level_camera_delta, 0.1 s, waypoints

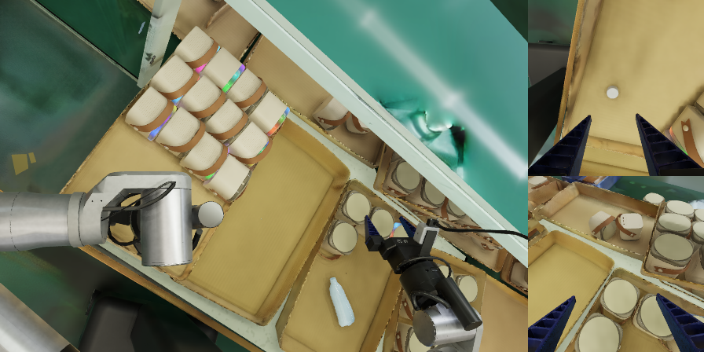R 655 792 28, 2 61 79, 100 -2 -1, 103. L 95 812 17, 0 100 1, 21 -1 98, 59. Camera 1003, 38 92 14, 92 -38 0

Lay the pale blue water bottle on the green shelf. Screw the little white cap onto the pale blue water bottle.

R499505486494498499500 L498504499499501500483
